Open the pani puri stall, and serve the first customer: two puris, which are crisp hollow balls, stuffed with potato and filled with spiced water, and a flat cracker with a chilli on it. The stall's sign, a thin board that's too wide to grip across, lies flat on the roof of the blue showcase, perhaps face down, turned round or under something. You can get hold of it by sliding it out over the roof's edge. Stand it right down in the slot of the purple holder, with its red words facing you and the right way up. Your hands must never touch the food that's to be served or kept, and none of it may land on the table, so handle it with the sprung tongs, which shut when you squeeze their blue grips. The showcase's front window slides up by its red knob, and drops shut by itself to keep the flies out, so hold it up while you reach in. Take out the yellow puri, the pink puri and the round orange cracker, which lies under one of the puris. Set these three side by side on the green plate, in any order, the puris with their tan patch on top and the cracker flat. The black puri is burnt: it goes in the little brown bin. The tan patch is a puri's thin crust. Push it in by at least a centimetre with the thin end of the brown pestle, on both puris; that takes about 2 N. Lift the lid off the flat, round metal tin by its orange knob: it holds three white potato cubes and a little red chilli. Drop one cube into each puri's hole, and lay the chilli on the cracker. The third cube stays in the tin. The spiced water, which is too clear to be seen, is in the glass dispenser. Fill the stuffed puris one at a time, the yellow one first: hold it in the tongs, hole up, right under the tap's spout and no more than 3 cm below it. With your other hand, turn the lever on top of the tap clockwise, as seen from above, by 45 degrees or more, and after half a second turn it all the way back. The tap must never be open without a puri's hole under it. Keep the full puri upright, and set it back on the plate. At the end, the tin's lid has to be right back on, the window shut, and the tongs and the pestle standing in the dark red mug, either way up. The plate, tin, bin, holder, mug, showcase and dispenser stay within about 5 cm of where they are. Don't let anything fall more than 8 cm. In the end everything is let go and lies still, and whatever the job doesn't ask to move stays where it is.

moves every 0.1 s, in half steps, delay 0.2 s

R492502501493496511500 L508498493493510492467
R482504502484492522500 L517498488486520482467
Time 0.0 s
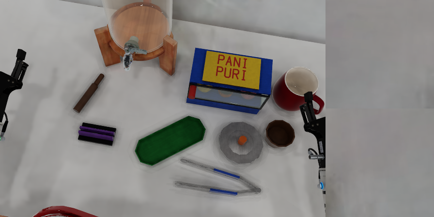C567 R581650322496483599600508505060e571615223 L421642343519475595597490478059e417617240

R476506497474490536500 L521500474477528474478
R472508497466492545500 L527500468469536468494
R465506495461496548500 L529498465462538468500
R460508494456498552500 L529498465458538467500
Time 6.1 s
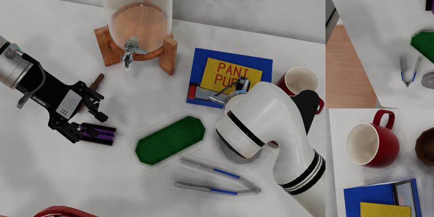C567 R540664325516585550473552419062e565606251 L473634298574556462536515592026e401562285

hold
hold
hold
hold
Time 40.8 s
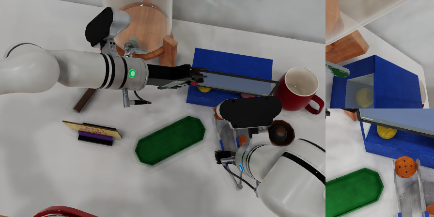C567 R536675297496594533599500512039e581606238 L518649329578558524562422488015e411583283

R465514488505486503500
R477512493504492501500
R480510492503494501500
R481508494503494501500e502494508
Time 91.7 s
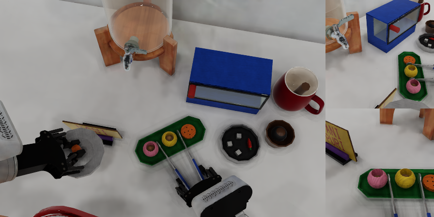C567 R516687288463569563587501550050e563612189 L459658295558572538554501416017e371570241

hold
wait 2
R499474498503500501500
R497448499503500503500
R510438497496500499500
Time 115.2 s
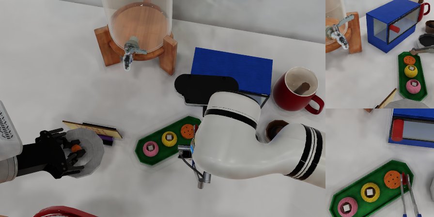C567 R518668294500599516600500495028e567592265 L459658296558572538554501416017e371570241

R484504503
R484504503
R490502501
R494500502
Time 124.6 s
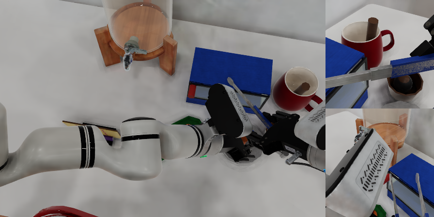C567 R545650305457571555579500562044e610565223 L546674306566571525538498408028e442599275

L399466537465430478500
L401466538464428474500
L408466540464426472500
L416466540463428470500
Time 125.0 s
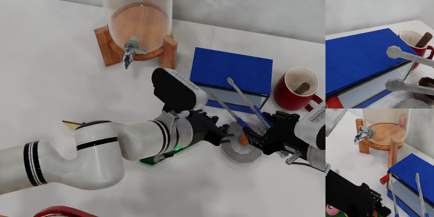C567 R545650305457571555579500562044e610565223 L529665313563568538570472435024e427608266

L424464537464430467500e488522449
R489512493508502506500 L426464543465430463500e493516458
R477522487514502512500 L426462549467432462500
R462540474518504517500 L426464551467432458500
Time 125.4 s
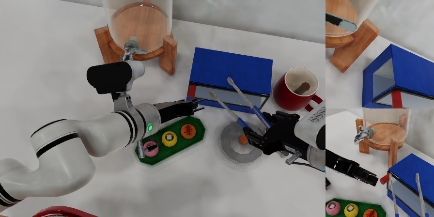C567 R545650306456570556579500562044e610567222 L512657322555566551581442489024e423614253

R454544475523504520500 L430462550469432456500
R442558464519506519500 L433464551471438455500
R433564461513506515500 L436466550473444456500e504500501
R428564460500506506500 L454474538480458464500e489496512
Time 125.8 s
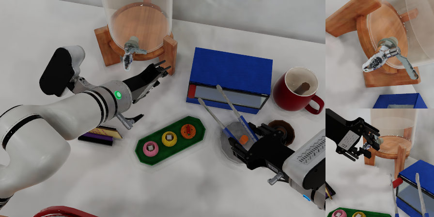C567 R538658301451557566580499560044e605583210 L497649333547563561552424539024e425617246

R431560463489506499500 L462478533488472477500
R438552470482506491500 L480488517494486487500
R442548470477506487500 L495498504
R453536478479506488500e383560462 Le468490519
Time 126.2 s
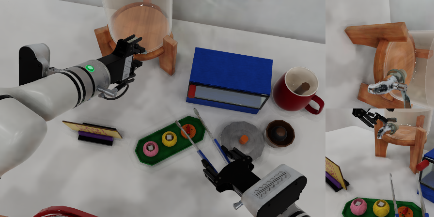C567 R526671294453558567582500557044e590600198 L488644341544561566520422559024e425617247

R461528483484504488500e401544480 Le457486524
R475512493491504497500 L491500505
R490498501 L493500504
hold
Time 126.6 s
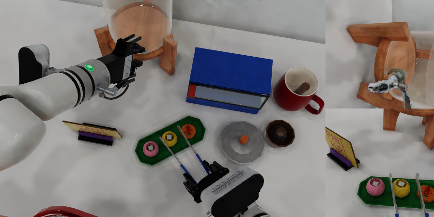C567 R517679289461570559583500555044e571611192 L488644341544561566518422560024e421616249

hold
hold
hold
hold
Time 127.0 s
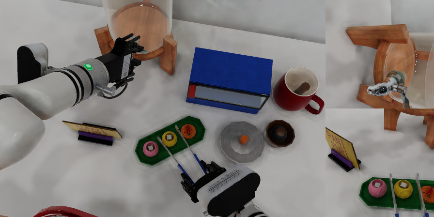C567 R517679289461571559584500555044e569611192 L487644341544561566519422560024e421615250

hold
hold
R502518499
R501538497
R498542494
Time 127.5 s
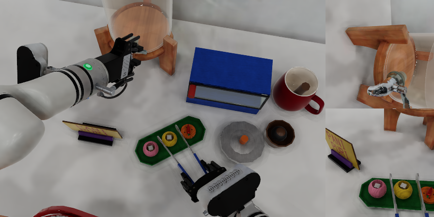C567 R517679289461570559584500555044e569611192 L487644341544561566519422560024e420615250

R497532499 Le469484521
R494514502 Le469484521
R494504500 L493498504
R494500500498498501489
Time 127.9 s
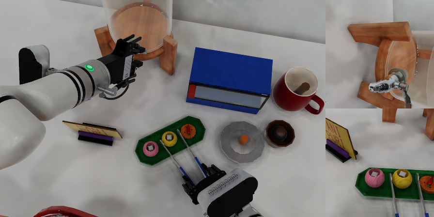C567 R518686289462571559584500554044e569612193 L488644341544561566518422560024e418614251

R494500500498498501489 L503502497
R496498501500500500492
R496498501500500500495
R498498501500500500495
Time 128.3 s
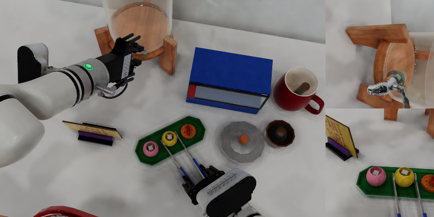C567 R517687289461571558583500555039e570612194 L488644341544561566519422560024e417614252

R500500500500500500495
R499476503500500500505 L508508510
R499454503 L515518520
R487450523 L517520520
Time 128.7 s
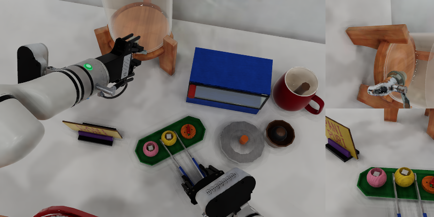C567 R517686289461571558584500555039e569612194 L488644341544561566519422560024e417613253

R474464538500498500500 L518514515e493486525
R461470555502496499500 L513512513e488484527
R458476560502494499500 L505510515
R462482552 L504510511
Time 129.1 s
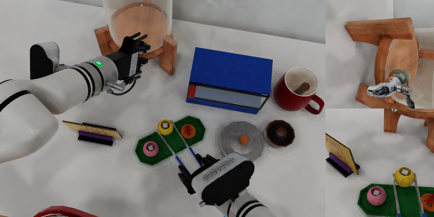C567 R514678294461571558583500555039e567614197 L491648345544561566518422560024e418612256

R462484550500496500500 L504504505
R459484555500496500500e498508577 Le488488516
R462484552e508502575 Le485486518
R467486548501492497500 L497500503
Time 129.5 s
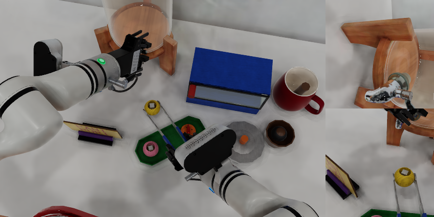C567 R507674305460571557582501557039e563618209 L491649347544561566519422560024e417611258

R472490543499494498500
R469486540
R472490530500496500500e509488554
R485494518e524486543 Le491490511
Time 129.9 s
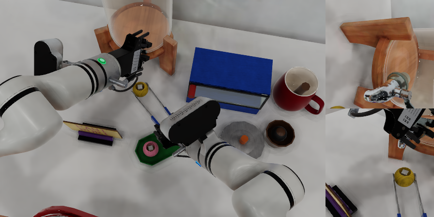C567 R501671315458571556581500559039e563618223 L491649347544561566519422559024e415609260

R492496515 Le489490512
R492500515 L499498503
R490498514e515486533
R491496511e522484535
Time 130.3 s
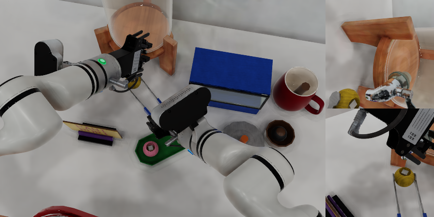C567 R497670319457571556580500560039e565616231 L492649347544561566519422560024e414608261

R496498514
R495498512
R493498511
R492498509500498500500e512486525 Le493492511
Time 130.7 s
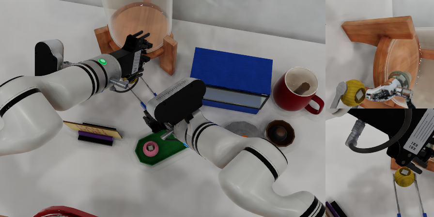C567 R496669322457571556580500561039e566613236 L492649347544561566519422560024e414608261

R497502503e515486520 Le492492509
R504502501 L497498503
R504504499
hold
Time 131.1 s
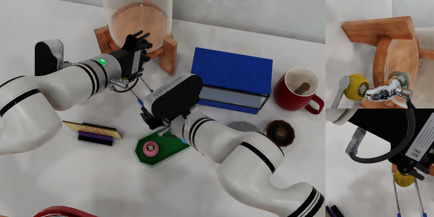C567 R494668324457571556579500561039e567612240 L492649347544561566519422560024e413607262

hold
hold
hold
hold
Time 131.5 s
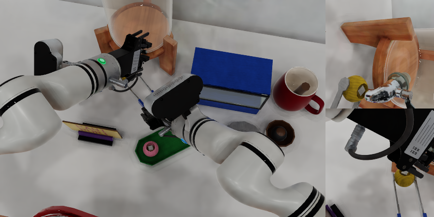C567 R494669323457571556579500561039e568612240 L491649347544561566519422560024e413607262

R502502499
R504504499
L501506496500504506493
Re512490511 L499512492497508511493
Re515488514 L491508486497520522495
R501496504 L486504482495530531500
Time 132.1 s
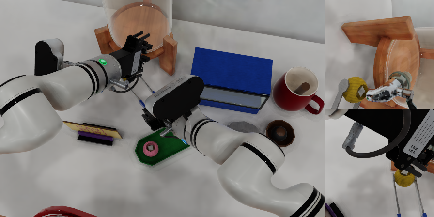C567 R495669323457571555579500561039e568612240 L492650346543563565522423560020e412606264

L478504478496542539500
L471504476498554547500
L465500484500554544500
L466498492500550540500e494436540
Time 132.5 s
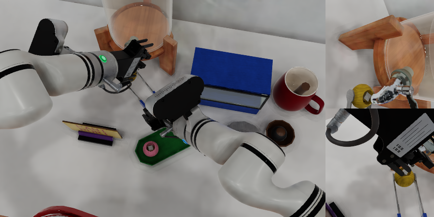C567 R495669323457571556579500561039e570610241 L490651342543574552555433550017e409595273

Re513488513 L474498498501538529500e502460525
Re513488515 L482498497500526519500
L489500497501514510500
L494500500
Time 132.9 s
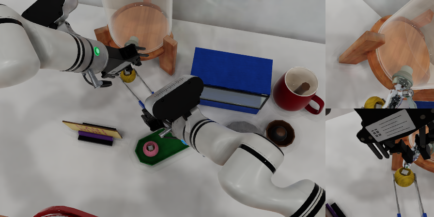C567 R495669323457571555579500561039e570610242 L484651339538584539583450526017e407583281

L492492501
L486482502
L499484504499492496500
L521492506499486492500
